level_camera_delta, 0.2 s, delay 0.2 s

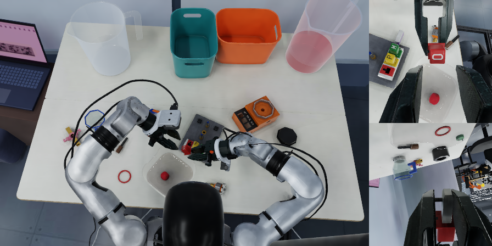R 33 815 260, -83 56 2, -16 -20 -97, 14. L -12 755 276, 67 70 -27, -17 -21 -96, 30. Camera 990, 1 91 41, 100 -1 0

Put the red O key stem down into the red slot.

R500500500500500500486 L499501503500499501501
